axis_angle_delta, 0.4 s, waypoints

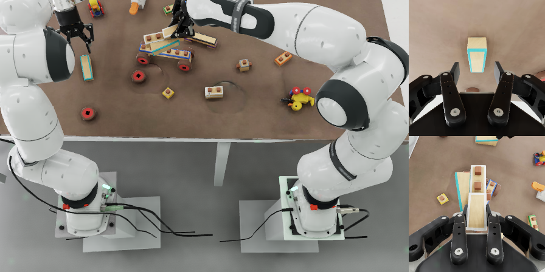R 455 86 219, -1 53 -85, 96 25 14, 32. L 478 438 64, -48 -12 -87, 24 -97 0, 56. Camera -275 -21 1153, 36 0 -93, 1 -100 0

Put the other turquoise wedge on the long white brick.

right position: 0.1 0.1 0.0; rotation: 0.54 0.76 -0.36 0.3; gripper: 0.0
left position: -2.0 -0.5 -4.1; rotation: -0.03 0.96 0.27 0.4; gripper: 5.6
